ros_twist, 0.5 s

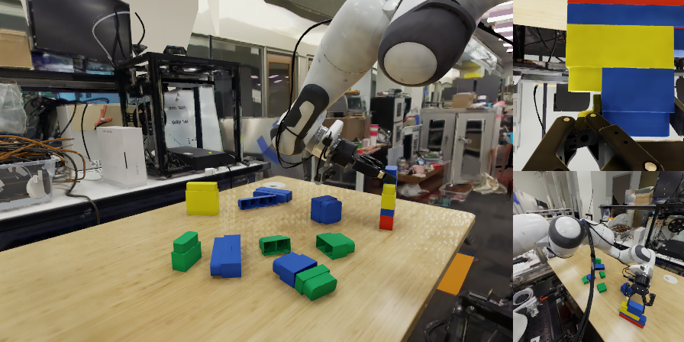R 506 -241 130, -82 -40 -41, 45 -90 -2, 63. Camera 106 499 316, 79 -58 -21, -59 -81 -1

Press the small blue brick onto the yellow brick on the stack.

twist: {linear: {x: 0.000, y: 0.000, z: -0.001}, angular: {x: 0.01, y: -0.01, z: 0.01}}
gripper: {position: 0.087}
